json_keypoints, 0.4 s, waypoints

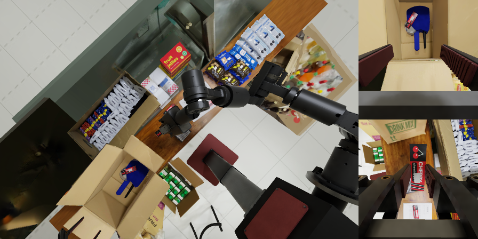R 551 3 239, 15 35 -92, 97 -25 6, 25. L 529 508 291, 1 -35 -94, -100 -4 0, 83. Camera 502 -50 980, 3 -4 -100, -77 -63 0
{"right": {"points": [532.8, -39.0, 349.8, 529.3, 8.6, 237.4, 573.0, -2.9, 240.3]}, "left": {"points": [527.5, 550.6, 403.4, 477.9, 506.2, 291.2, 580.4, 510.1, 291.2]}}

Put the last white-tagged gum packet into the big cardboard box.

{"right": {"points": [494.4, 71.6, 422.3, 513.1, 140.5, 324.3, 544.3, 126.0, 326.1]}, "left": {"points": [527.5, 550.4, 403.4, 476.3, 505.9, 291.2, 581.8, 509.9, 291.2]}}
